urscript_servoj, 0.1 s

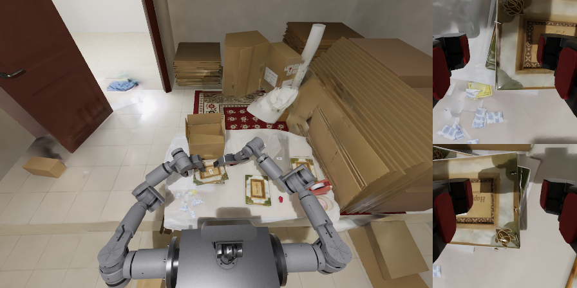R joints -9 95 39 -47 48 84 31, 647 -50 133, 41 21 -89, 19 -97 -14, 106. L joints -152 -94 145 -80 -37 102 -73, 593 167 123, 31 -11 -94, 15 -98 16, 106. Camera -81 49 1256, 64 -4 -77, -4 -100 2
servoj([-0.1588, 1.6568, 0.6724, -0.8230, 0.8372, 1.4636, 0.5470]) # right
rq_move(0) # right
servoj([-2.6482, -1.6367, 2.5317, -1.3893, -0.6528, 1.7848, -1.2801]) # left
rq_move(0) # left

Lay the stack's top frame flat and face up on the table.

servoj([-0.1669, 1.6592, 0.6700, -0.8204, 0.8385, 1.4607, 0.5418]) # right
servoj([-2.6525, -1.6705, 2.5535, -1.3566, -0.6154, 1.7572, -1.2889]) # left
